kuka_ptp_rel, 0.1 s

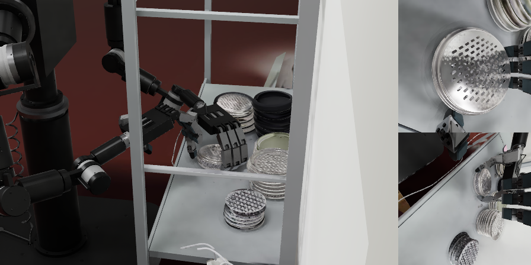R joints 97 -58 -124 -88 34 -21 -14, 348 -69 155, 19 20 -96, -97 -10 -22, 99, tips -109 -46 142, -149 -159 136, -124 -181 134, -97 -199 128. L joints -88 -82 -99 66 -112 -42 -59, 466 89 25, -13 -6 -99, 98 -18 -12, 94, tips -109 43 144, -149 160 132, -124 182 131, -97 199 123. Camera 724 -1756 1183, -13 86 -49, 99 15 0

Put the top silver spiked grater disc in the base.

R: GRIP(98.2)
L: PTP_REL {A1 0.10, A2 -0.11, A3 0.02, A4 0.15, A5 0.07, A6 0.07, A7 -0.01}
L: GRIP(92.7)
